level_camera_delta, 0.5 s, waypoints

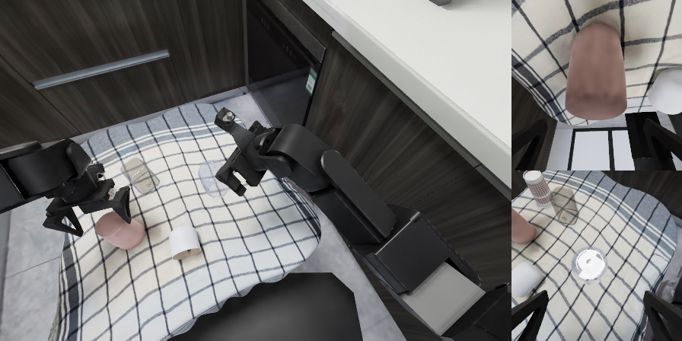R -47 414 265, -60 72 35, 49 -1 87, 98. L -329 489 146, 12 90 -43, 96 0 28, 98. Base. Camera 615, 0 87 50, 100 0 0

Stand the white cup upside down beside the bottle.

R506495498501500500501 L618487517483494493501 B500500502
